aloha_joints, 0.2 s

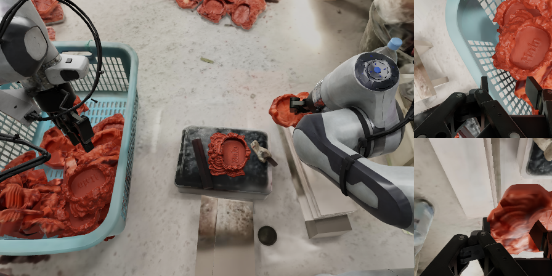R joints -12 -30 8 -155 -2 148 15, 456 -346 279, 37 -12 -92, 32 95 1, 51. L joints -15 4 10 -103 -6 85 43, 472 237 328, -39 -6 -92, 68 66 -33, 48. Camera 84 26 954, 47 -11 -88, -24 -97 0
[-0.259, 0.073, 0.170, -1.799, -0.103, 1.482, 0.749, 0.55, -0.203, -0.526, 0.141, -2.713, -0.031, 2.586, 0.264, 0.57]

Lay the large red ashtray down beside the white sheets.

[-0.191, -0.002, 0.223, -1.914, -0.038, 1.598, 1.254, 0.55, -0.388, -0.425, 0.131, -2.648, -0.108, 2.611, 0.396, 0.12]
